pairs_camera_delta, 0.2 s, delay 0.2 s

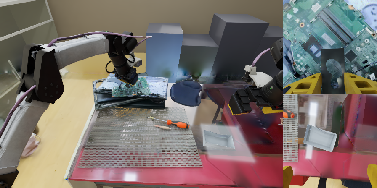R 337 51 465, -3 56 83, 100 -3 6, 93. L -55 -56 716, 23 53 82, 83 33 -45, 27. Camera 525, 0 -79 -61

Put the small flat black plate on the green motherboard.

R: grip=+1 | L: position x=+4 y=+8 z=+12 rotation rx=-1.1 ry=-1.1 rz=+0.6 grip=-5
